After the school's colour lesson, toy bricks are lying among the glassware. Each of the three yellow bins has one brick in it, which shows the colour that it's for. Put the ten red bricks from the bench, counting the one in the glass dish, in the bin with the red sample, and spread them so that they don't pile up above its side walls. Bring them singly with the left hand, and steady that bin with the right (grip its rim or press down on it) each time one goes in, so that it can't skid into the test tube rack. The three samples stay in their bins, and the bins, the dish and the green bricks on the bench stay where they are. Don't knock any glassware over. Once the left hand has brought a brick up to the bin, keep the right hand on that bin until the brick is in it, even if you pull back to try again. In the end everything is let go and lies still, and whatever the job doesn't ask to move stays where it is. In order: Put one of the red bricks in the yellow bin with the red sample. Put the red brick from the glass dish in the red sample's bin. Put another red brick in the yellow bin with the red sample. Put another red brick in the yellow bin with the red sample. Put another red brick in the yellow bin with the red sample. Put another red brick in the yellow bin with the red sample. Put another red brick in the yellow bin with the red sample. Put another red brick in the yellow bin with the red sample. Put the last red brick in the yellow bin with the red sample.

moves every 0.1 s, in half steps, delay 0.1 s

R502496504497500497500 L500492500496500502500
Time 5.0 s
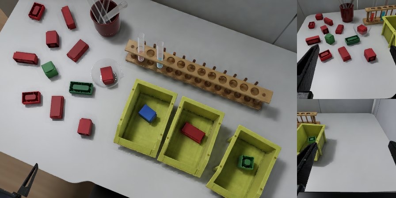C574 R580680203544508589590494456097 L431686271540512591591508459097

R504492509496500495500 L501480502494500501500
R509484520487500490495 L503456507487498501500
R512478532480498485495 L506438513481498502500
R517478543477498484492 L510428522475498502492
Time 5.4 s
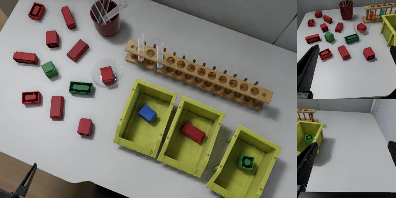C574 R581679206544512589589487457094 L431682271540519590591507459097

R519482548475498483495 L513426529471498504492
R521490552473496483492 L517428538469496503492
R522492556475496483495 L520428546469496503500
R506500567475486483492 L517432558469492505493
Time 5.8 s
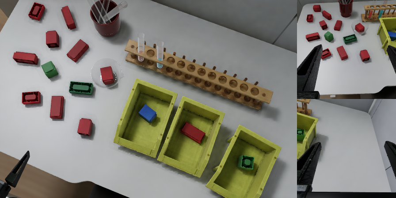C574 R584676215544521587588468464085 L433668276538534586591501459088

R485508579475474483495 L514434566469488505495
R458518588475462483492 L507444576469482505493
R452522589477462482495 L501450582469478505495
R438530588476460480492 L502462589469480505493
